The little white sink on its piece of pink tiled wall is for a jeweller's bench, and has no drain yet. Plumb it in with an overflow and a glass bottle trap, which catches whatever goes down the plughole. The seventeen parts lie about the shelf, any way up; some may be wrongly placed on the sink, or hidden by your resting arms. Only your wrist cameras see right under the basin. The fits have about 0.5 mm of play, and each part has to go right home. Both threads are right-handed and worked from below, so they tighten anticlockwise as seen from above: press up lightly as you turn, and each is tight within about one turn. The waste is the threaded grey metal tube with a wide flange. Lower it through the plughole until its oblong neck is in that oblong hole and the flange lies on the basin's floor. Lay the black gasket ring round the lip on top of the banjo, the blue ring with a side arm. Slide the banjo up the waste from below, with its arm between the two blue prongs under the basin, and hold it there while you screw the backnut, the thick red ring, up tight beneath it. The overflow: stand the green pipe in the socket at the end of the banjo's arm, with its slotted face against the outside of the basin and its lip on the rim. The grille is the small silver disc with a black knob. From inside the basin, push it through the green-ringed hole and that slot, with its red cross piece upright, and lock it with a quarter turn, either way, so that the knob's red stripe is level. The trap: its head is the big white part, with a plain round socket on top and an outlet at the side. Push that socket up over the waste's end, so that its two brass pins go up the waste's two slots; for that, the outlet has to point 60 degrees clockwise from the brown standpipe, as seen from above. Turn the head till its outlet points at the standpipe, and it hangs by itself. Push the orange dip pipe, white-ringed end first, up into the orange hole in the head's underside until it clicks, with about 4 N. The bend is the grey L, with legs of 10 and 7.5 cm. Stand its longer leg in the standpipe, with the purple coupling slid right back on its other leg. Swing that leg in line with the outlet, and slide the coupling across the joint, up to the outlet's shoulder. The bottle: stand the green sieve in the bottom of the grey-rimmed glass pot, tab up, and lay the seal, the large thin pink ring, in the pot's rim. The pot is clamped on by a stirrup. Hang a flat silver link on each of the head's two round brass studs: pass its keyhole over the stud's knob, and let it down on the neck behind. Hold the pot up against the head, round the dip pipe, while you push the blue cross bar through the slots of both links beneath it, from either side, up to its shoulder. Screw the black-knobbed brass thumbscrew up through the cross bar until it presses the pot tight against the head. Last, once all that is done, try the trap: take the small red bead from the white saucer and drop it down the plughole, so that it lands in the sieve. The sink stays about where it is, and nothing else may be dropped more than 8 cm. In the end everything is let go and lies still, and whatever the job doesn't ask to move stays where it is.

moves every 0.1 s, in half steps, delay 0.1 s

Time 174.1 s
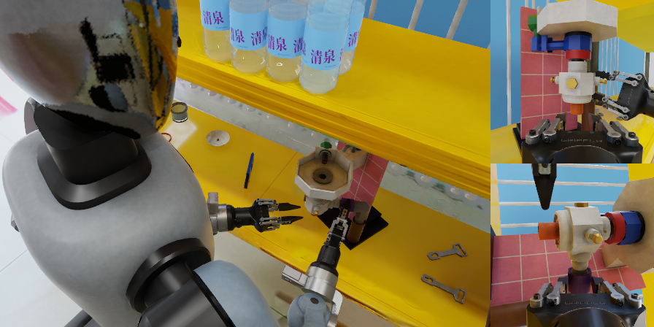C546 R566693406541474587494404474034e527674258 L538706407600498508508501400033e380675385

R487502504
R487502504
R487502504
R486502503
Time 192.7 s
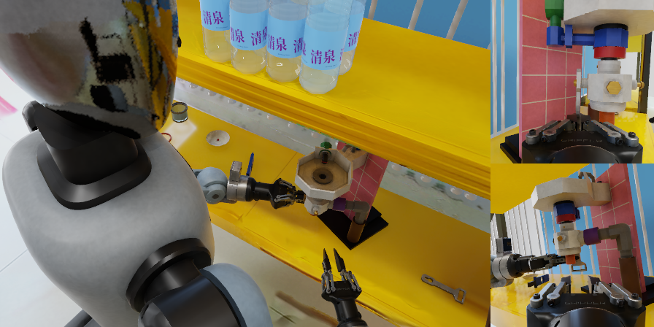C546 R553710381488490599598515514026e510675246 L551706418598499482482500402006e395676407

L499512499
L500512500
L501508499
L501508499
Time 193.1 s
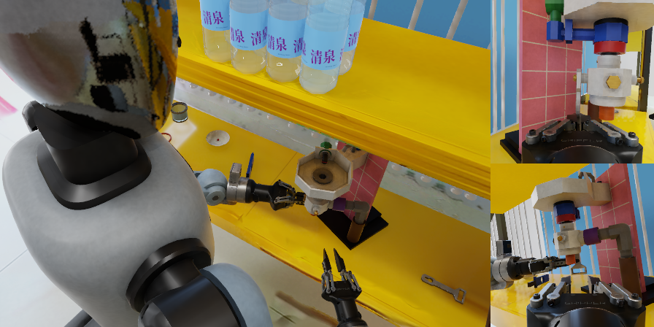C546 R553710381488490599598515514026e510675246 L551708418598499482482499402006e395676407

L500506500
hold
hold
hold
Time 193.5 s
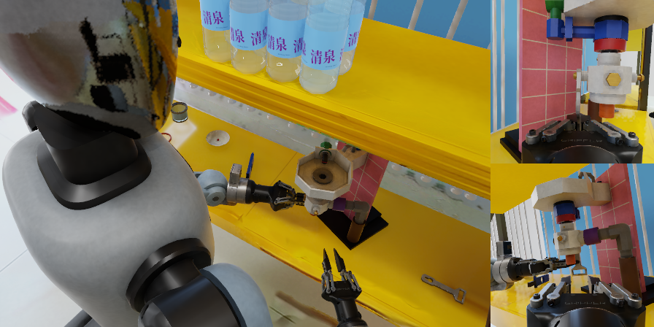C546 R553710381488490599598515514026e511675247 L551708418598499482482499402006e396676407

hold
R489496514497490494500 L501500499500500500514
R477494528493480490500 L501500499500500500511
R477492539489470480500 L480502503500500500508
R477498542485462476500 L459502507
R497508534479458470500 L443504511
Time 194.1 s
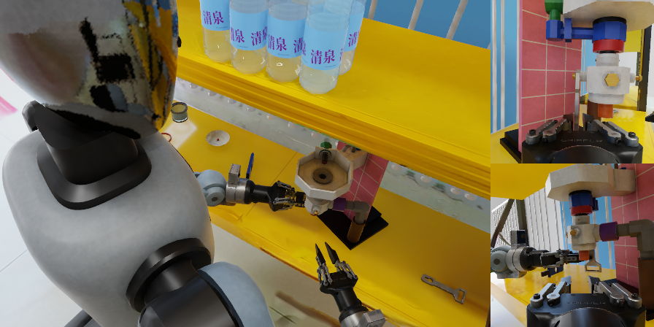C546 R546711388467502594594506533026e521674252 L547709418598499482482499402015e393675407

R513520524473456464500 L442500512
R542528509471460462500 L463500508
R559532500469464460500 L486500503
R586538488466470460500 L499496499
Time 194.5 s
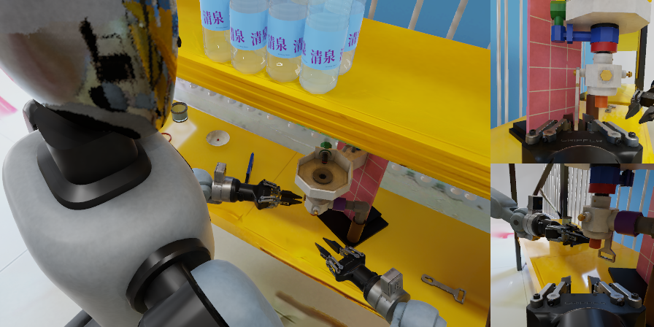C546 R551718390445533576579492561026e539668264 L540709419598499482482499402015e387672408

R601536482465472459500
R616532475464476457505
R622524473462480459505
R622514470465486462500
